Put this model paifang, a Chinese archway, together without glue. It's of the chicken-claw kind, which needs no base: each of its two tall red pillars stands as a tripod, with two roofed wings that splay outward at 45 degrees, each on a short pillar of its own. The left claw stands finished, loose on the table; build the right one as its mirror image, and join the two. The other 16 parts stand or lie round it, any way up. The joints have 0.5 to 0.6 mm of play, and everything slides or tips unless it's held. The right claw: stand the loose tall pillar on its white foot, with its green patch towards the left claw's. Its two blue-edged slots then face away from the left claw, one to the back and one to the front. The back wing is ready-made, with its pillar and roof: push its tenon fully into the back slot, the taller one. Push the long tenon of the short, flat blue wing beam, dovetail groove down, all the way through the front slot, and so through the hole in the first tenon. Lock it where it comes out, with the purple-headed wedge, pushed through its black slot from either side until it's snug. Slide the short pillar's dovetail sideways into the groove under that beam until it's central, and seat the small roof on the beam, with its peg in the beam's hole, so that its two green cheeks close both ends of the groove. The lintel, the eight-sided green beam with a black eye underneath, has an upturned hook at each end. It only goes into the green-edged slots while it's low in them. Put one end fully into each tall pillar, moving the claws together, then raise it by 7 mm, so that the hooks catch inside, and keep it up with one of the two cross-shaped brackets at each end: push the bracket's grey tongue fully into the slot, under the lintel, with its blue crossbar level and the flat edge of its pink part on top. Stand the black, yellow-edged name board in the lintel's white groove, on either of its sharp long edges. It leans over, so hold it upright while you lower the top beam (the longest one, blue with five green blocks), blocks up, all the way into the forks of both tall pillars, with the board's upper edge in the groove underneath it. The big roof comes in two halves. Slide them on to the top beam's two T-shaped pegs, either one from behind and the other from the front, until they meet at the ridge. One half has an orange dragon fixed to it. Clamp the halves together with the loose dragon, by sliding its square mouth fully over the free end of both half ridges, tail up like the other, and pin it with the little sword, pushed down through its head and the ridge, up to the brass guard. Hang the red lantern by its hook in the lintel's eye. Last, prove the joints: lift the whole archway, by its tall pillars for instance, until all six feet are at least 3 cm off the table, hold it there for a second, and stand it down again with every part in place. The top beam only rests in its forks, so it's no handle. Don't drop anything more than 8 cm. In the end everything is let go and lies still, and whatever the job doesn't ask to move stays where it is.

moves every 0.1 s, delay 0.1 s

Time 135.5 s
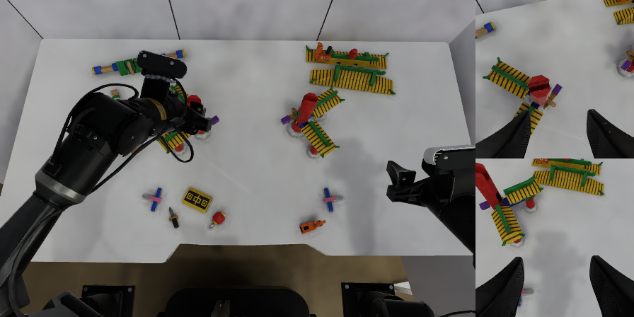C573 R579630287494570571600500509057 L476631314525584548595488472049

R502504496 L423537502485470506500
R501504497 L427544504485471506500
R501504497 L433552506486473505500
R501504498 L438559508486475505500
R501504498 L446566510487478505500
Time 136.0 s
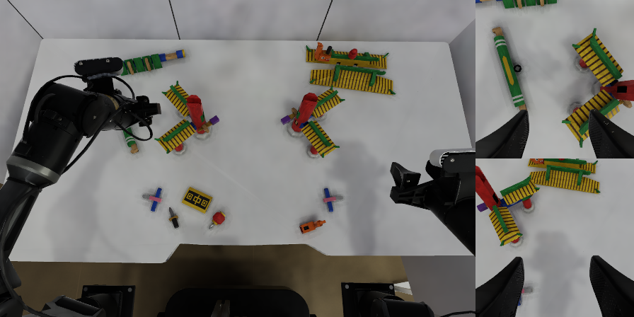C573 R580630286494570571600501507057 L444647317501593536598492517052

R501503499 L452568513489480504500
R501502499 L464565513492484503500
L473560512494487503500
L482549509496492503500
L488539507497495503500
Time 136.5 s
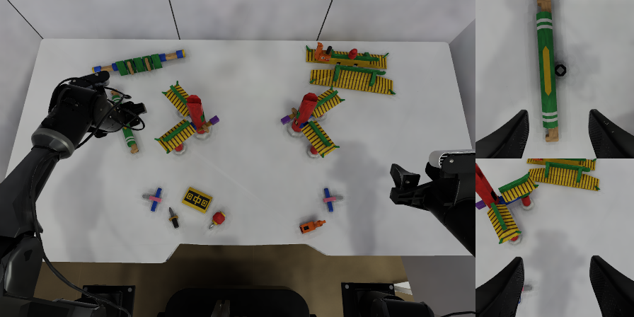C573 R580631286495571570600501506057 L432669322493596526593497536052

L491525502498497502500
L492514499498498502500
L492509496498498502500
L493507496497499502500
L493507496497499502500
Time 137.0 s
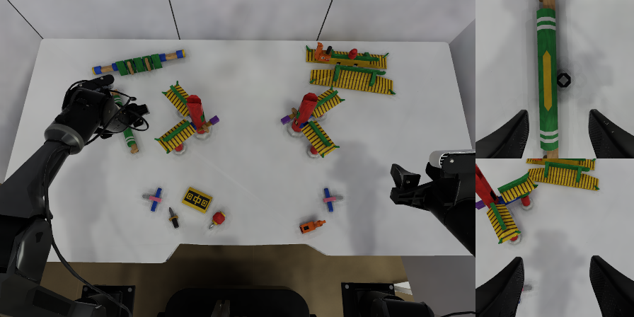C573 R580631286495571570600501506057 L432675324491596526592498539052

L493507496497499502500
L494506496
L496504496
L498503496
L499502497
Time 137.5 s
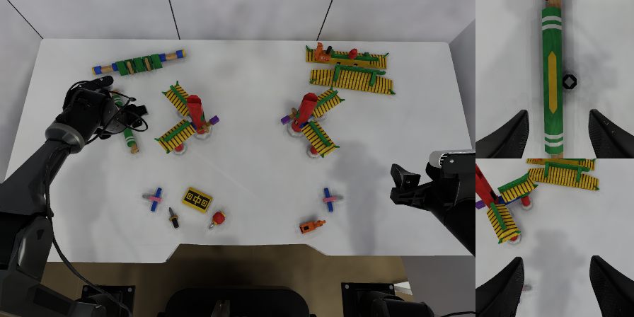C573 R580631286495571570600501506057 L430677324490596525592500539052

L499501497
L500501498
hold
hold
hold
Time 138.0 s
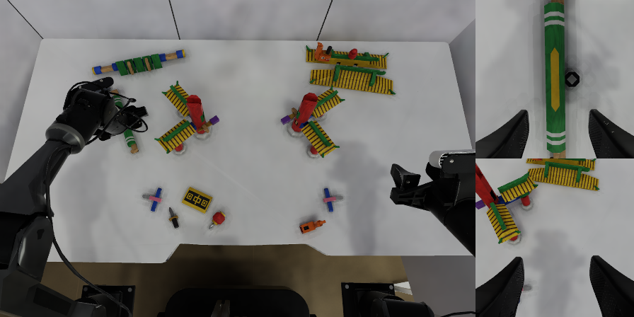C573 R580631286495571570600501506057 L430677323490597523592500540052

L498505501
L497510502
L497516504
L498518507
L499515509
L500511509503500499500
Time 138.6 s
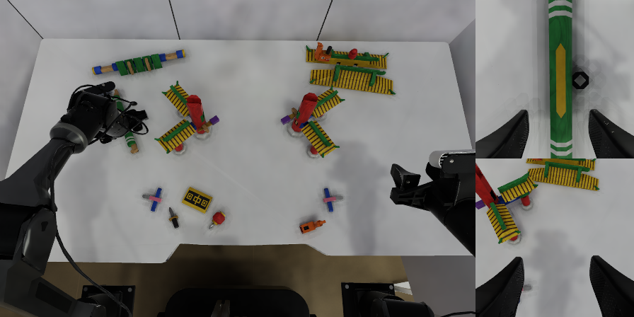C573 R580631286495571570600501506057 L429683323489597521592502540052

L500506507503500499500
L500503506503500499500
L501500505
L501499505
L501499505503500500460
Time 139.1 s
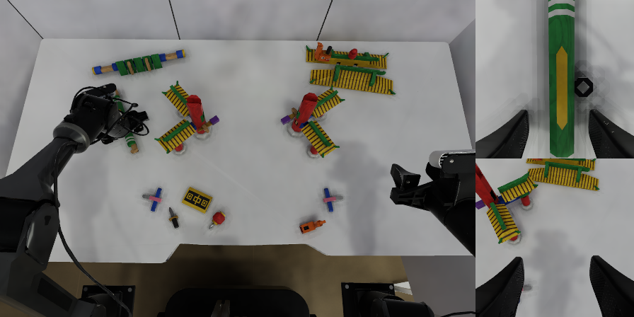C573 R580631286495571570600501506057 L428685324489597521592501540052

L501499505502500500460
L501499504502500500463
L501499502501500500480
L501499502501500500481
L500500502501500500481
